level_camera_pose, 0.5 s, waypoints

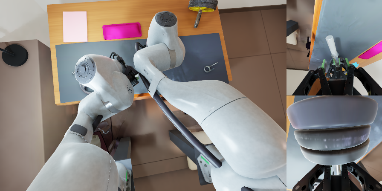R 86 665 249, -2 100 -5, 66 -2 -75, 28. L -13 596 167, 32 92 23, -57 -1 82, 65. Camera 737, 7 99 8, 100 -7 0
R521666312498600495566498425028 L497649292532592523443499582065

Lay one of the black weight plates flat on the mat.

R521666312498600495566498425000 L503656294537588529437501577065
